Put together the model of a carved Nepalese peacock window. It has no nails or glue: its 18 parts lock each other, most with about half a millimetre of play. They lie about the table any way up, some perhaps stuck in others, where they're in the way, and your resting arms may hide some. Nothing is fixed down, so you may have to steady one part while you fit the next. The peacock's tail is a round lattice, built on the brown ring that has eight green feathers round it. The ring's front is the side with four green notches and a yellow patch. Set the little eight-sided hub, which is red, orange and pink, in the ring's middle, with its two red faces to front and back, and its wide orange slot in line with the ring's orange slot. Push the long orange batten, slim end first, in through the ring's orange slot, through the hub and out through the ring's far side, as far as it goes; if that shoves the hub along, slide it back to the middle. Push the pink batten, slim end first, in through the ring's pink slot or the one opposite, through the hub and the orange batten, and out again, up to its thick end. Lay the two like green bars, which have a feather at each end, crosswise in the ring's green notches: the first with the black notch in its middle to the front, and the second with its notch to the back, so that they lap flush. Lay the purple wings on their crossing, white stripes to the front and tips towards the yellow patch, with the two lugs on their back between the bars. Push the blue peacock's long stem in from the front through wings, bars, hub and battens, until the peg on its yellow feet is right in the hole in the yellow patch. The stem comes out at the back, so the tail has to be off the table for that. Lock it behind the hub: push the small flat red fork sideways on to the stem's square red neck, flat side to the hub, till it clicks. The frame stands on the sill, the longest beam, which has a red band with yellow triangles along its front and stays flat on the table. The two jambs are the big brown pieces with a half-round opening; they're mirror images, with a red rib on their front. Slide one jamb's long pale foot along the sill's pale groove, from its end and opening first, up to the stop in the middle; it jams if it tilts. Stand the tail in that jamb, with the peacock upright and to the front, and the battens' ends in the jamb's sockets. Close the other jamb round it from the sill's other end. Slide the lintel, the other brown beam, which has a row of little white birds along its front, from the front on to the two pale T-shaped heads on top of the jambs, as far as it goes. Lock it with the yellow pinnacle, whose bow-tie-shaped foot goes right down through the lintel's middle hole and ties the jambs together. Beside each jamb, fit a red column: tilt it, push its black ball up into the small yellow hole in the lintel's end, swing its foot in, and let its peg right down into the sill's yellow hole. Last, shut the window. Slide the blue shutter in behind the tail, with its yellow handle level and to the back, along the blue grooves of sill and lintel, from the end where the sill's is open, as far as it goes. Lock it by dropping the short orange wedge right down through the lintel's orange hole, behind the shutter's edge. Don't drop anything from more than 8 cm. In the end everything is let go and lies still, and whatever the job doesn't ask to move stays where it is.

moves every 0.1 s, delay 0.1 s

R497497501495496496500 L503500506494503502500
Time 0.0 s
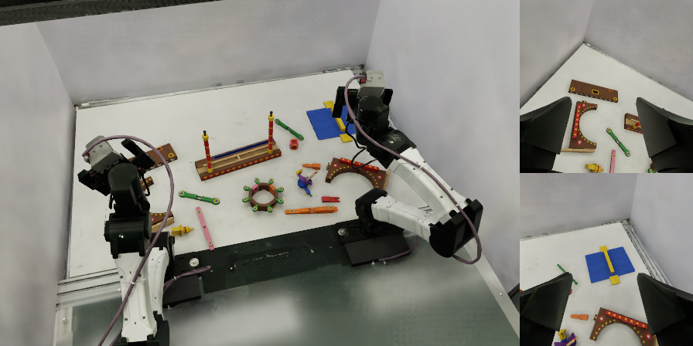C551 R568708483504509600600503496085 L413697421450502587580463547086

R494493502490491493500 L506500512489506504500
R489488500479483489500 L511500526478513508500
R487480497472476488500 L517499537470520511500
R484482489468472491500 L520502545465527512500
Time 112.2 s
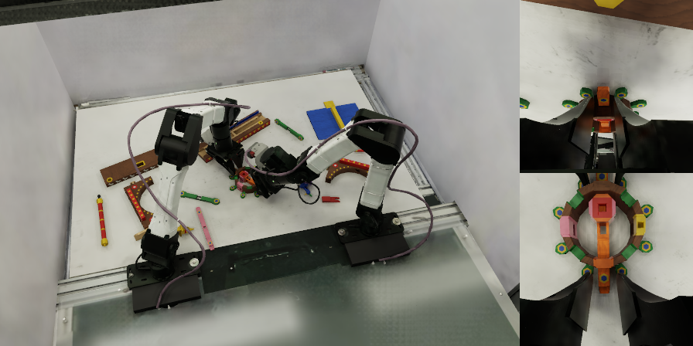C551 R501782459448572546567501575031 L479784477506600495565499576026

R501501498 L498501501
L499501501
R498499499
R497498499
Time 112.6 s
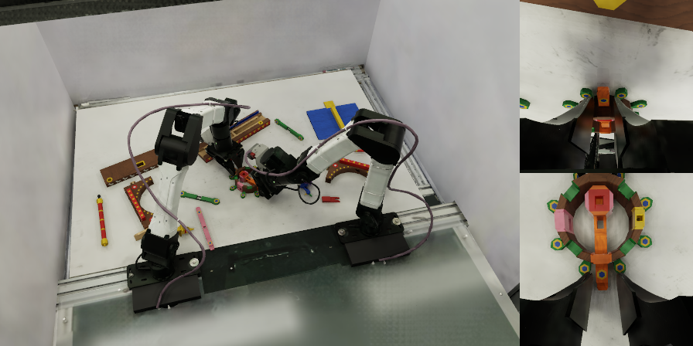C551 R502783458449573545567500575031 L478784477506600495565500576026

R497498499
R497498499
R498499500
R498499500
R498499500
R498499500
R503491497
R508484495500500499500
R512474493503503499500 L498492503
R517469492506505499500 L497482505500500499500
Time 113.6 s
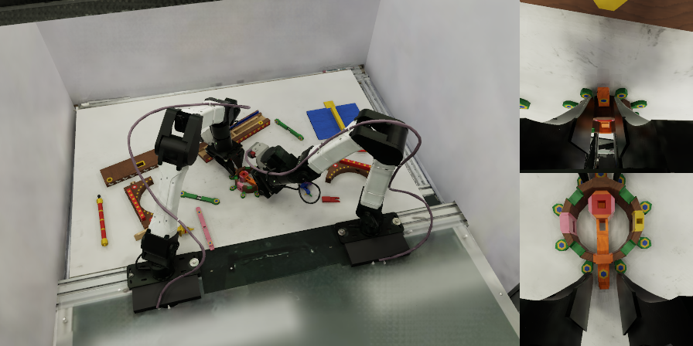C551 R502780458447572546566501575031 L478784477506600496565500576026

R513476496510509500500 L501473500501501502511
R510485501513514502500 L505469492502501505511
R508495505513516502500 L507474484503501509508
R508500507513517503500 L510476481505501510500
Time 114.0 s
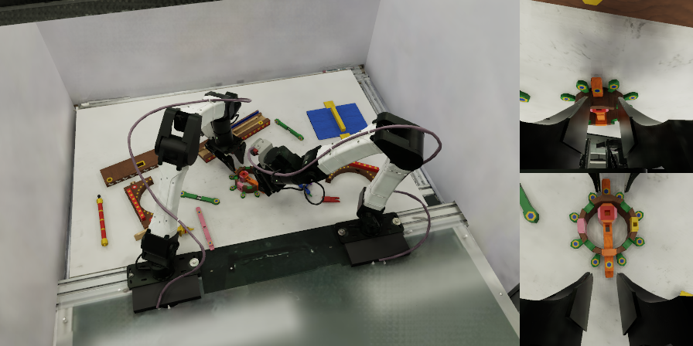C551 R502771455446565553568497573031 L479779479504600498565499576036

R504497510514518507469 L514476482509501511500
R502495510514518509469 L513480482510499512500
R501494508515518511479 L510487481512498514500
R501492507515519513500 L508494479513497515500
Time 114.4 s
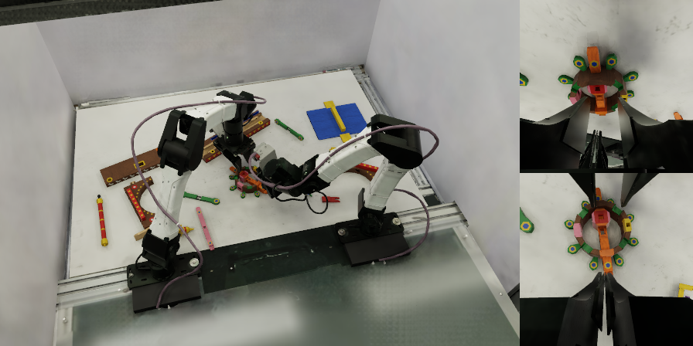C551 R502770454449555566575492565000 L485773475495600506568499573036

R502491506516521516500 L501506485510497512500
R503491506517523519500 L496513495508496507500
R504498510514522518500 L493511504506496503500
R504505514511520516500 L491506507505496502500
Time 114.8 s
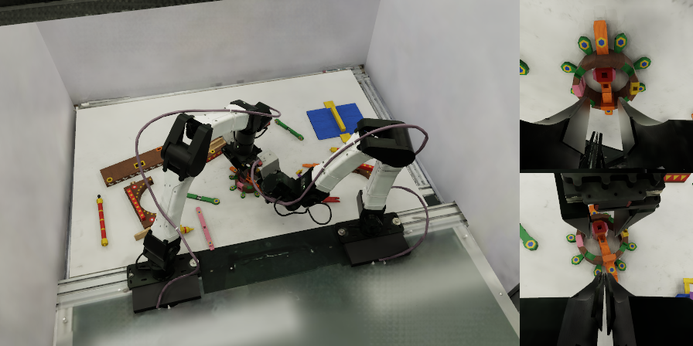C551 R500769453452539579584493554000 L489775468485598512569502572036

R503509518507516512500 L493501507504497501500
R501510517505512509500 L493500505503497501500
R501510516503508506500 L493500503503497501500
R502511516502507505500 L493501503502497501500
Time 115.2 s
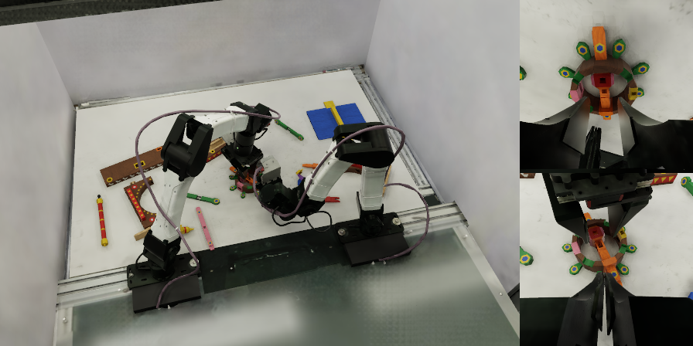C551 R499773455457529585589498546000 L488776469484598514569501573036

R505508515502506502500 L494500502502497500500
R506506511502505500500 L496498502
R507503508502504499500 L498497501
R508503507501504498500 L500496500
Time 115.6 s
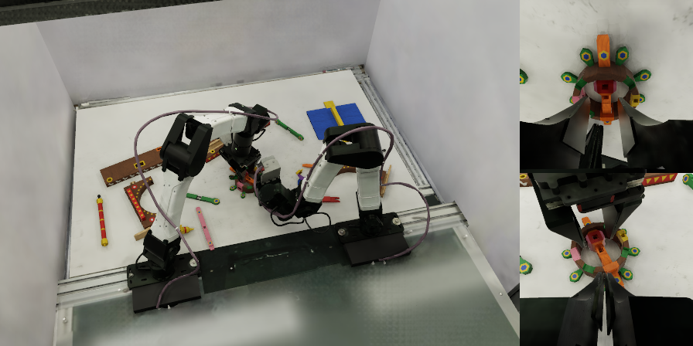C551 R497774457458527586590503543000 L486777470483597515567501575036

R509505508501504497500 L501498500
R510505507501504497500
R510505507501504497500
R508505504501503497500 L500502498
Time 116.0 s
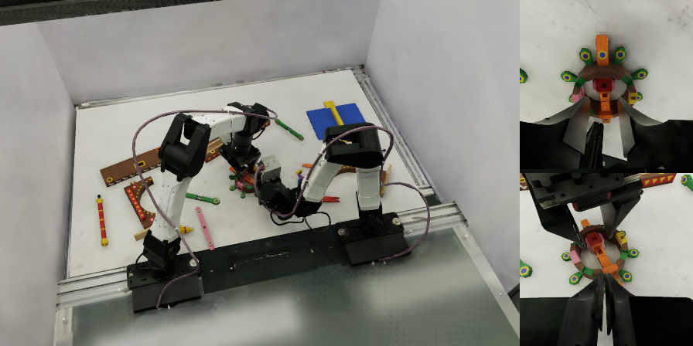C551 R498774458459526587591503542000 L487775470483597516566499575036

R506504503501502497500 L500502498
R503503501
R502502501
hold
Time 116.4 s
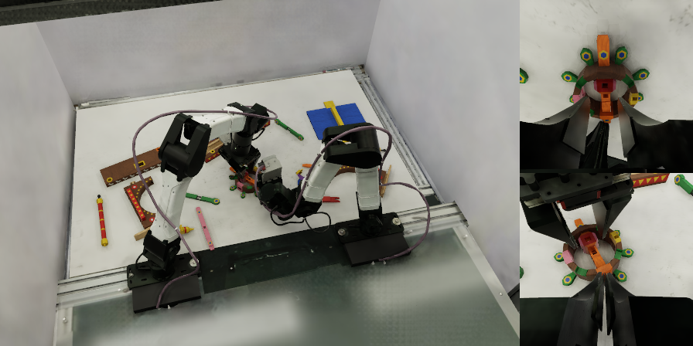C551 R499775459461526588592501540000 L486776470483597516566499575036

hold
hold
hold
hold
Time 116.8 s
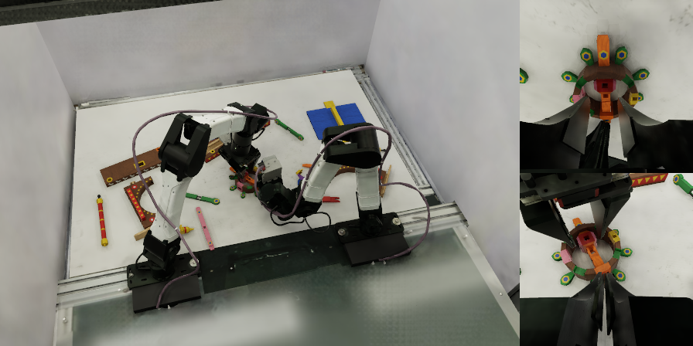C551 R500775459461527588592500540000 L486776470483597516566499575036

R500503500
R501505500
R500505500
R499504500
R498504500500499503500
R498506500
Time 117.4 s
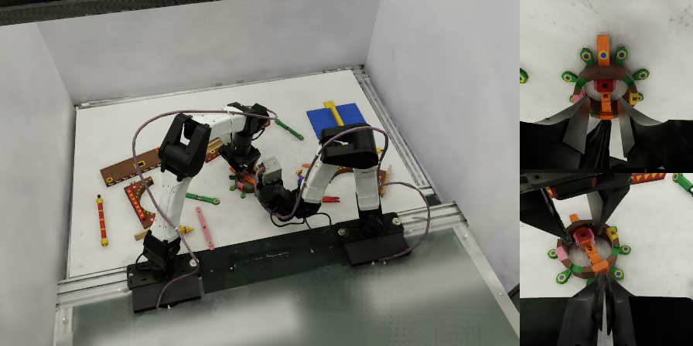C551 R500777459462527589592499539000 L486776470483597516566499575036

R499508499
R499508499
R499508498499497499500
R500508498498497498500
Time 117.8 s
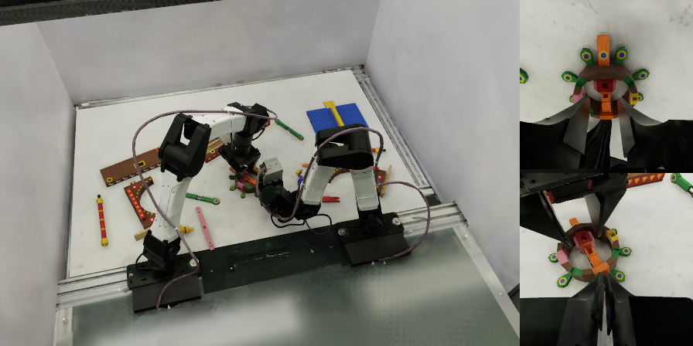C551 R500777460463524590593502538000 L486776470483597516566499575036

R500508497498497498500
R500508497498496497500
R500508497498496497500
R500508497498497497500
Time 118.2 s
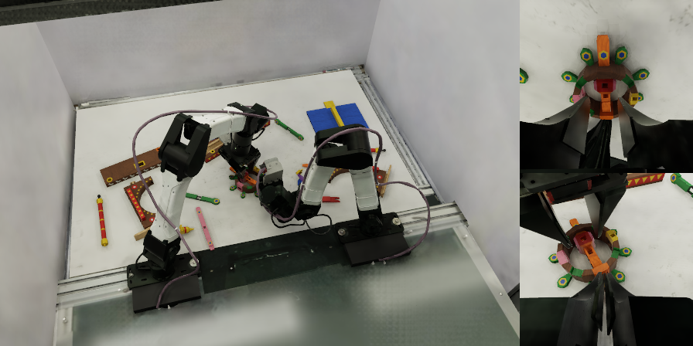C551 R500777460463524590592502538000 L486776470483597516566499575036

R500508497498497497500
R500507498498497497500
R501507498498498497500
R501507498498498497500
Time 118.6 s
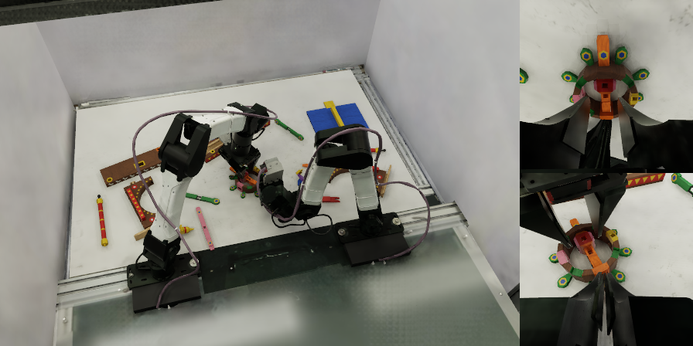C551 R500777460462524590592503538000 L486776470483597516566499575036

R501507498498498497500
R500506498499498497500
R500506498499498497500
R500506498499498497500
R500506498498498497500
R500506498498498497500
R500506498498498498500
R500506498498498497500
R500506498498498497500 L500501501500499501500
R500506498498498497500 L501502502501497501500
R500506498498498497500 L500506503
R500506498498498497500 L499510504
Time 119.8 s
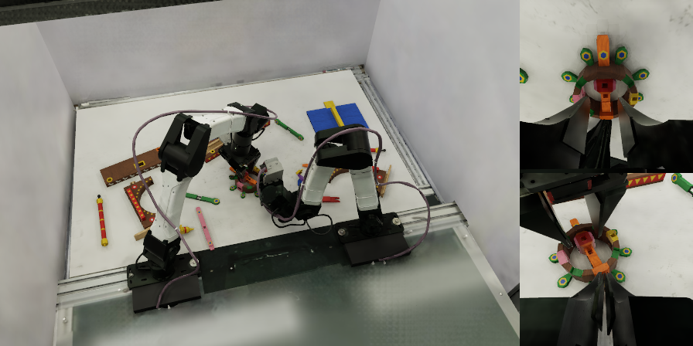C551 R500777460462523590592503538000 L486776470483597516566499575036

R500506498498498497500 L498510503
R500506498498498497500 L498513503
R500506498498498497500 L498515502
R500506498498498497500 L497516502
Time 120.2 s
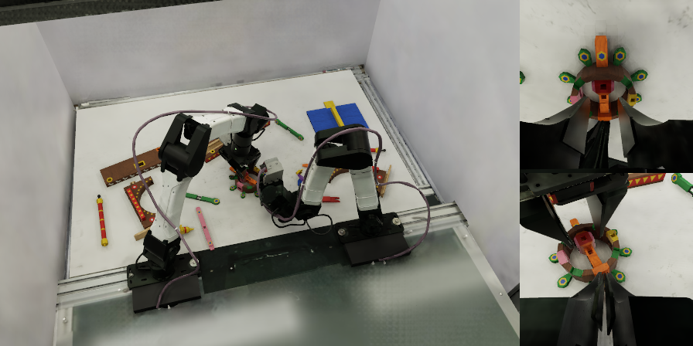C551 R500777460462523590592503538000 L487776471484597516565498576036

R500506498498498497500 L497517502
R500506498498498497500 L497517502
R500506498498498497500 L497516503
R500506498498498497500 L497513502
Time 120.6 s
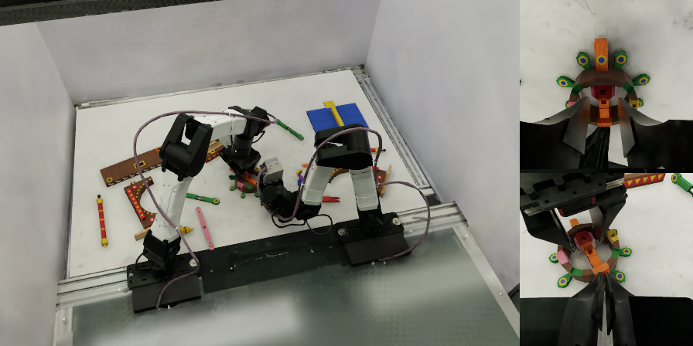C551 R500777460462523590592503538000 L487780470484597516565498576036

R500506498498498497500 L497510502
R500506498498498497500 L497508502
R500506498498498497500 L497507502
R500506498498498497500 L497507502
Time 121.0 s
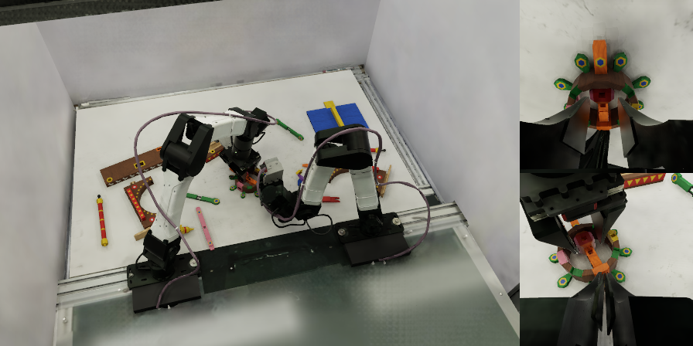C551 R500777460462523590592503538000 L487780471484597517565498576036

R500506498498498497500 L497507501
R500506498498498497500 L497506501
R500506498498498497500 L497504502
R500506498498498497500 L497502502
R500506498498498497500 L497501501
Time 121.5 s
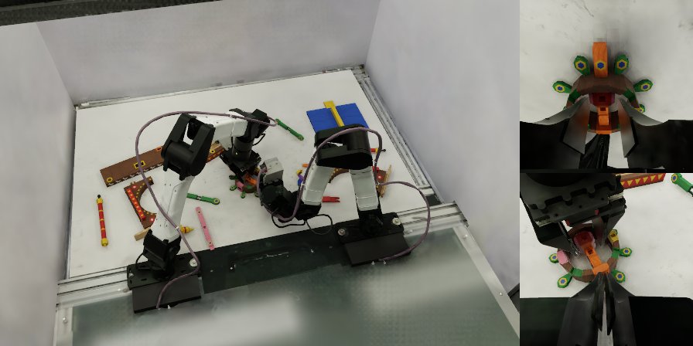C551 R500777460462523590592503538000 L487782471483597516565499576036

R500506498498498497500 L498500501
R500506498498498497500
R500506498498498497500
R500506498498498497500 L499499500500500500464
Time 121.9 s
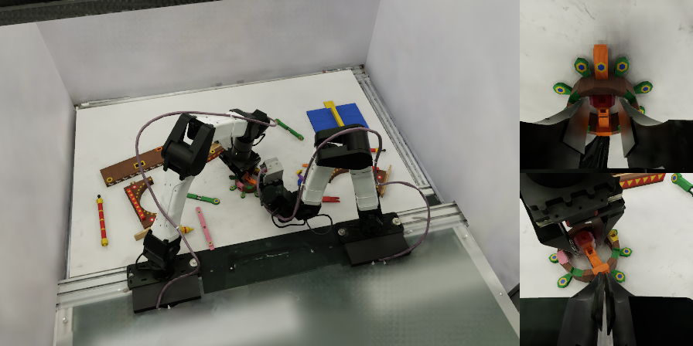C551 R500777460462523590592503538000 L486782471482597516565499576036

R500506498498498497500 L499499500500500500464
R500506498498498497500 L500499500500500500472
R500506498498498497500 L500499500500500500472
R500506498498498497500 L500499500500500500472
R500506498499498497500
R500506498498498497500
R500506498498498497500
R500506498498498498500
R500506498498498497500
R500506498499498497500
R500506498499498497500
R500506498498498497500
R501506498498498498500
R500506498498498498500
R500506498498498498500
R500506498498498497500
R500506498498498497500
R501506498498498497500 L504500498
R500506498498498497500 L506500495
R500506498498498497500 L508500494501500501490
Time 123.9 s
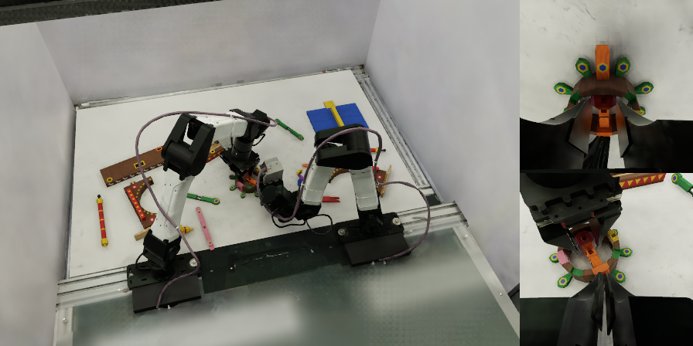C551 R500777460462523589592503538000 L486782471482597516564499577029

R501506498498498497500 L510500492
R501506498498498497500 L510500491
R501506498498498497500 L511501490
R501506498498498497500 L513501489
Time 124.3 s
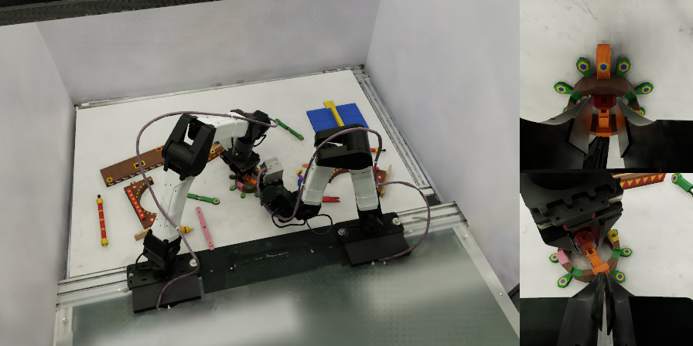C551 R500777460462523589592503538000 L486782471480596518563499577029

R500506498498498497500 L514501487
R501506498498498497500 L514501488
R501506498498498497500 L514501488498502498490
R501506498498498497500 L514501488498502498490
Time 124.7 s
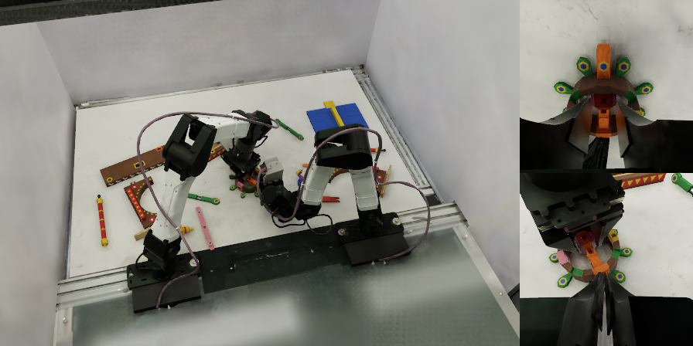C551 R500777460462523589592503538000 L486782471478596519563499578029

R500506498498498497500 L514501488498502497490
R500506498498498497500 L515501488498502497490
R500506498498498497500 L515501488498502497490
R500506498498498497500 L514501488498502497490
R501506498498498497500 L513501489497502497490
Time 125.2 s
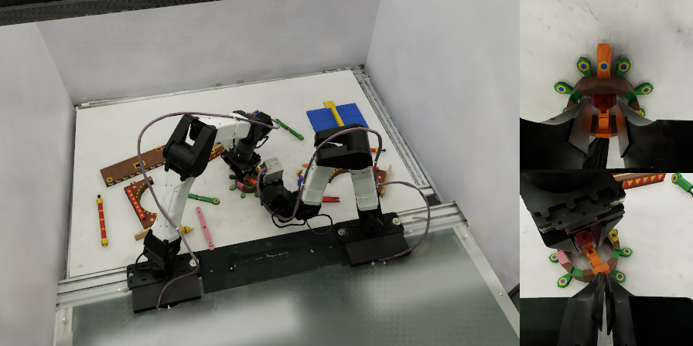C551 R500777460462523589592503538000 L486782471476595520563499578029

R501506498498498497500 L513501489496502496490
R500506498498498497500 L512502489496502496490
R500506498498498497500 L513501490496502495490
R501506498498498497500 L513502490496502495490
R501506498498498497500 L513502490496502495490
R501506498498498497500 L513501490496502495490
R500506498498498497500 L513502489496502495490
R500506498498498497500 L513501490496502495490
R501506498498498497500 L513502490496502495490
R500506498498498497500 L514501489497502496490
R500506498498498497500 L515501488498502497490
R501506498498498497500 L516501487497502497490
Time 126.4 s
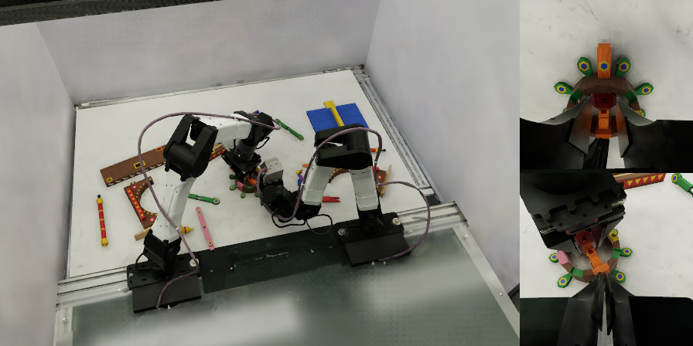C551 R500777460462523589592503538000 L486782471475595521563499578029

R500506498498498497500 L518501485497502496490
R501506498498498497500 L518501485496502495490
R500506498498498497500 L518502485495502494490
R500506498498498497500 L518502485495502494490
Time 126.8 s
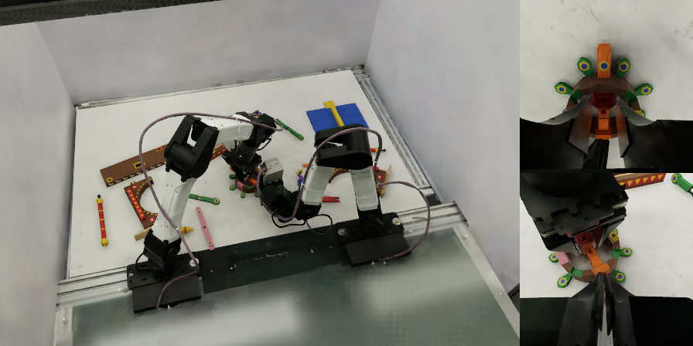C551 R500777460462523590592503538000 L486782471473593523563499578029

R501506498498498497500 L518502485495502493490
R501506498498498497500 L518502485495502493490
R500506498498498497500 L518502485494502493490
R500506498498498497500 L518502485494503493490
R501506498498498497500 L518502485494503493490
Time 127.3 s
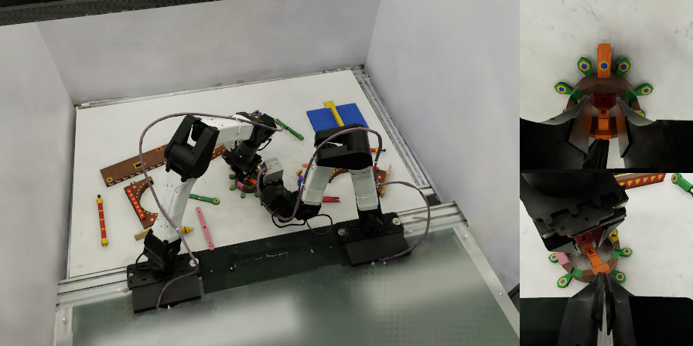C551 R500777460462523590592503538000 L486782471472593523562499578029

R501506498498498497500 L518502486495503493490
R501506498498498497500 L518502486495503493490
R500506498498498497500 L518502486494503493490
R501506498498498497500 L518502485494503493490
R501506498498498497500 L518502485494503493490
R500506498498498497500 L500500500500500500490
R501506498498498497500
R501506498498498497500
R500506498498498497500
R500506498498498497500 L505501496499501498490
R501506498498498497500 L508501493498501497490
R501506498498498497500 L510501491497502497490
R501506497498498497500 L510501491497502497490
R500506498498498497500 L512501489496502496490
R500506498498498497500 L515501488496502496490
R501506498498498497500 L516502487496502495490
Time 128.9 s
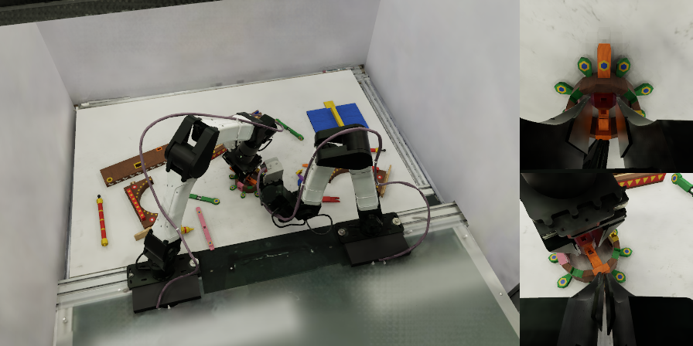C551 R500777460462523590592503538000 L486782471472593523562499578029

R501506498498498497500 L517502486496502495490
R500506498498498497500 L519502484496502495490
R501506498498498497500 L519502484495502495490
R501506498498498497500 L519502484495502494490
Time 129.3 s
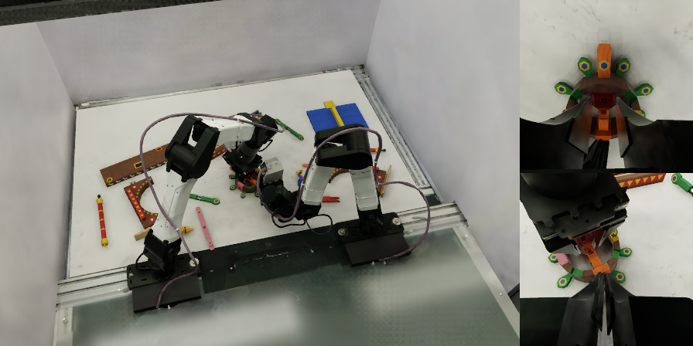C551 R500777460462523590592503538000 L486782471470592524562499578029

R501506498498498497500 L519502484494503494490
R501507498498498497500 L519502484494503493490
R501507498498498497500 L519502484494503493490
R500506497498498497500 L519502484494503493490
R501506498498498497500 L519502484494503493490
R501507498498498497500 L519502484494503493490
R500506497498498497500 L519502484494503493490
R500506498498498497500 L519502484494503493490
R501506498498498497500 L519502484494503493490
R501507498498498497500 L519503484494503493490
R500507497498498497500 L519502484494503493490
R501506498498498497500 L500500500500500500490
R501506498498498497500
R500506497498498497500
R500506498498498497500
R501507498498498497500 L505500496499501498490
R501507497498498497500 L509501493498502497490
R500506497498498497500 L509501493498502497490
R501506498498498497500 L511501491497502497490
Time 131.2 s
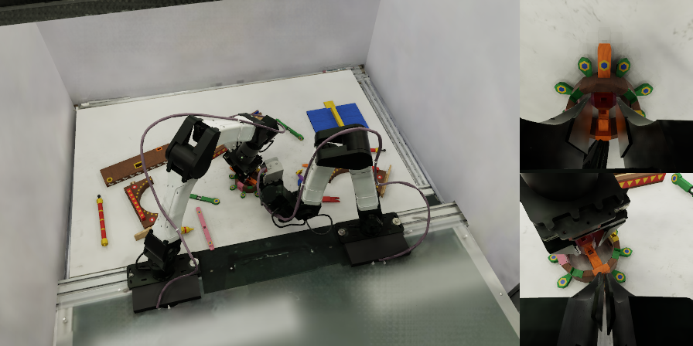C551 R500777460462523590592503538000 L486781471469592525562499579029

R501507498498498497500 L513501488496502496490
R500506498498498497500 L514501488496502496490
R501507498498498497500 L516502487496502495490
R501507497498498497500 L518502486496502495490
R501507497498498497500 L519502484496502495490
R500507498498498497500 L521502483496502495490
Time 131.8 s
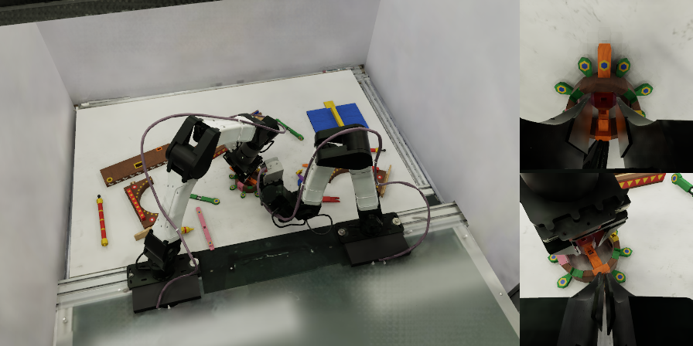C551 R500777460462523590592503538000 L486781471468591526562499579029

R500507498498498497500 L521502483495502495490
R500507498498498497500 L520502483495503494490
R500507498498498497500 L520503483494503493490
R500507498498498497500 L520503484494503493490
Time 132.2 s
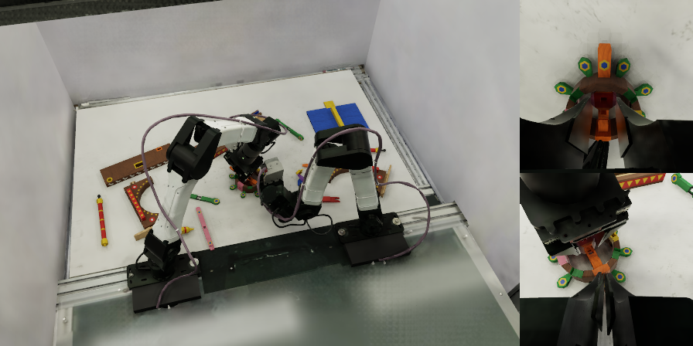C551 R500777460462523590592503538000 L486781471467590527561499579029

R500507498498498497500 L520503484494503493490
R500507498498498497500 L521503483494503493490
R500507498498498497500 L521503483494503493490
R500507498498498497500 L520503484494503493490
R500507498498498497500 L521503484494503493490
R500507498498498497500 L521503483493503493490
R500507498498498497500 L521503484493503493490
R500507498498498497500 L521503483493503493490
R500507498498498497500 L521503483493503493490
R500507498498498497500 L500500500500500500490
R500507498498498497500
R500507498498498497500
R500507498498498497500
R500507498498498497500 L501500499500500500514
R500507498498498497500 L501500499500500500511
R500507498498498497500 L501500499500500500510
R501506497499498497500 L495499503
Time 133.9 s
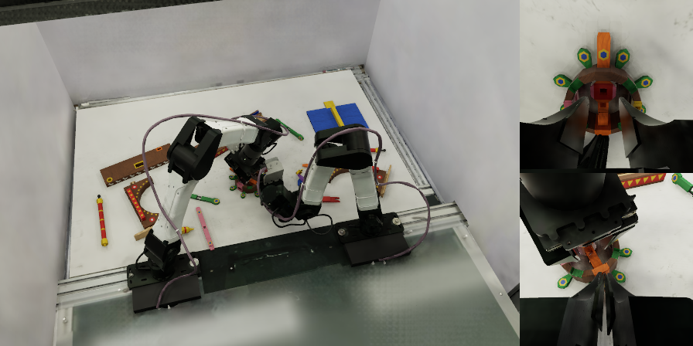C551 R500777460462523589592503539000 L489781468470592526563498578040

R501506497499498497500 L486499509502498503500
R500506497499498497500 L486499510502498503500
R501506497499498497500 L487499509502498503500
R500506497499498497500 L490499507501499503500
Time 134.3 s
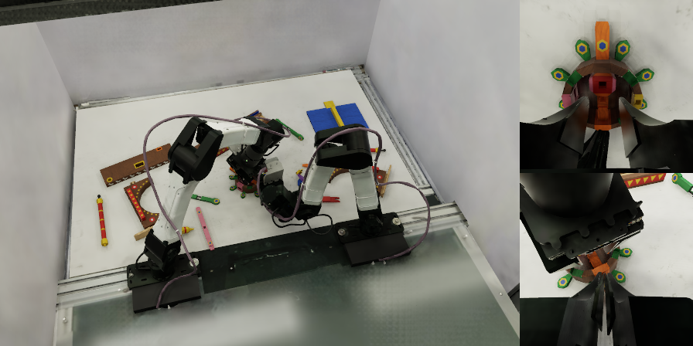C551 R500777460462523589592503539000 L490782468470592526562498578040

R501506498499498497500 L494499505
R501506498499498497500 L497499502
R501506497499498497500
R500506497499498497500
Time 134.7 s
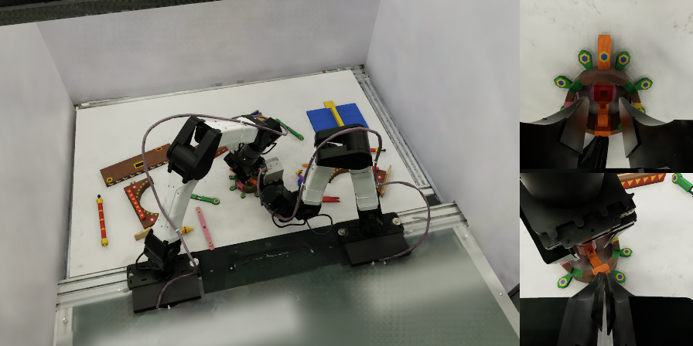C551 R500777460462523589592503539000 L488781470468591527561498579040

R500506497499498497500
R501506498499498497500
R500506497499498497500
R501506497499498497500
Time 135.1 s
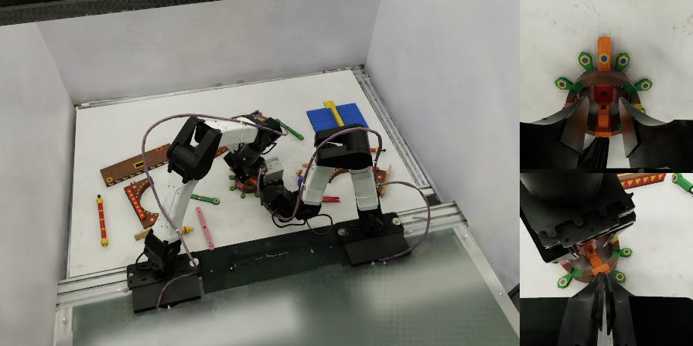C551 R500777460462523589592503539000 L487781470468591527562499579040

R500506498499498497500
R500506497499498497500
R500506497499498497500
R501506497499498497500
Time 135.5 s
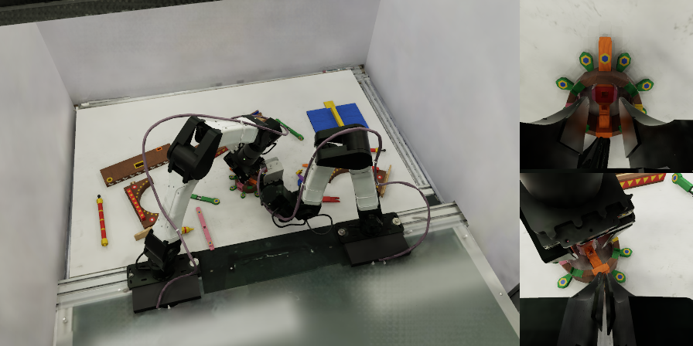C551 R500777460462523589592503539000 L487781470467591527562499578040

R500506498499498497500
R501506498499498497500
R500506497499498497500
R500506497499498497500 L500501501500501499500
R500506497499498497500 L498502502
R501506497499498497500 L497503503499503499500
R500506497499498497500 L496503504499503499500
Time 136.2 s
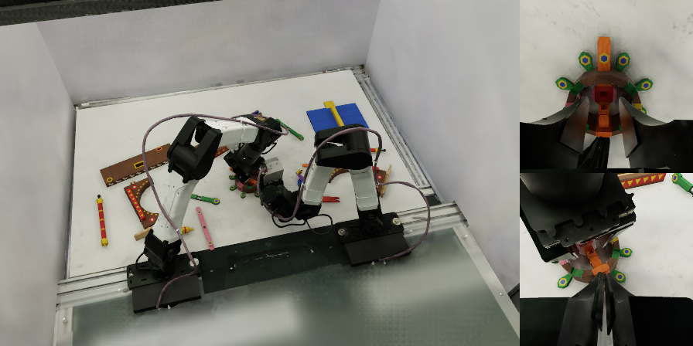C551 R500777460462523589592503539000 L487781470467591527563500578040

R500506498499498497500 L497503504
R500506498499498497500 L498503503
R501506497499498497500 L500503502
R500506497499498497500 L501503502
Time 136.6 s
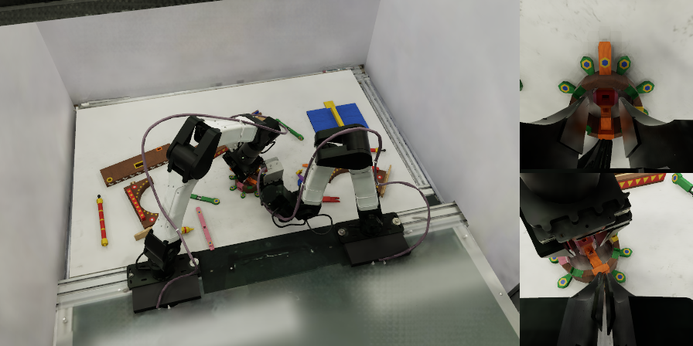C551 R500777460462523589592503539000 L486781470467591526565501576040

R501506498499498497500 L501503502
R501506497499498497500 L500503501
R500506497499498497500 L500503500
R500506497499498497500 L499503498
